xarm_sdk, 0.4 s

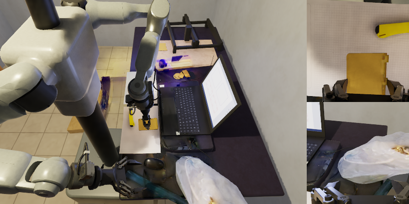R 301 -331 202, 80 22 -56, 27 -96 1, 89. L 299 -13 59, 7 1 -100, -10 99 0, 72. Camera 345 -538 901, -2 62 -78, 100 3 0
right.set_servo_cartesian([300.6, -331.0, 201.9, 179.4, -55.8, 16.1])
right.set_gripper_position(850)
left.set_servo_cartesian([298.9, -13.4, 59.4, 179.8, 4.2, -174.1])
left.set_gripper_position(681)

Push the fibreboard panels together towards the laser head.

left.set_servo_cartesian([297.1, 52.8, 65.0, 179.8, 4.2, -166.0])
left.set_gripper_position(575)
